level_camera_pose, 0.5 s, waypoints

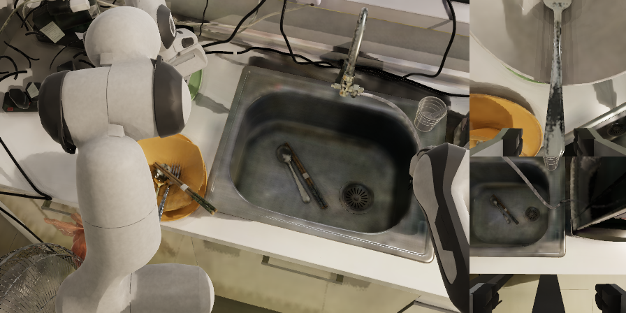R 403 877 385, 0 100 7, 97 2 -26, 78. L -149 1104 748, 21 90 -39, 85 3 53, 40. Camera 1415, 0 89 46, 100 0 0
R601719346500600507597502474078 L463776437521590461585503553040

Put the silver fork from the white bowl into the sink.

L465781435523590462586500552043
